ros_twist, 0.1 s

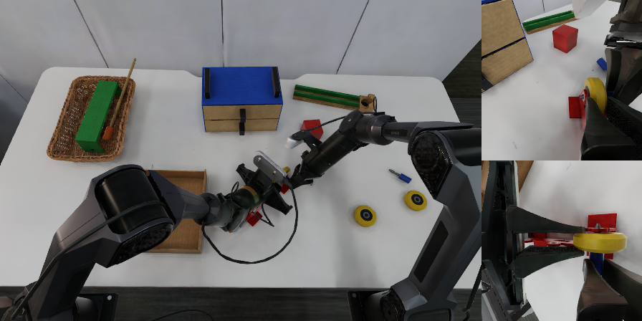R 304 -160 44, -21 50 -84, 61 -60 -52, 15. L 308 -115 58, 59 -60 -54, -71 -70 0, 18. Camera 0 10 733, 47 -4 -88, -2 -100 3

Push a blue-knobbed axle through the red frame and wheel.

right_twist: {linear: {x: 0.001, y: -0.002, z: 0.011}, angular: {x: 0.01, y: 0.03, z: 0.02}}
right_gripper: {position: 0.028}
left_twist: {linear: {x: 0.005, y: 0.005, z: 0.001}, angular: {x: 0.00, y: 0.00, z: 0.00}}
left_gripper: {position: 0.000}
